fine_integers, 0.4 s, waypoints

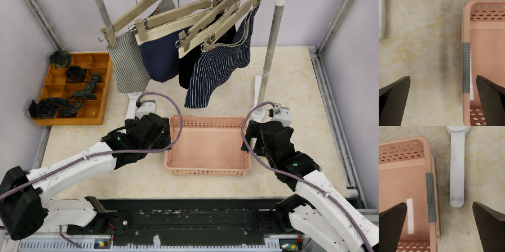R 242 -228 128, 80 3 -60, -11 -98 -19, 86. L 257 121 124, 72 -7 -69, -4 -100 6, 86. Camera -159 -28 955, 48 3 -87, 0 -100 -4
24158,-22834,12787,-26861,2751,-13416,8620,25695,12100,12444,28214,-252,12112,8620

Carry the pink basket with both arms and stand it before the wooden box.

22842,-20816,11841,-26397,2291,-12555,8620,24410,9884,12488,28515,-67,10739,8620
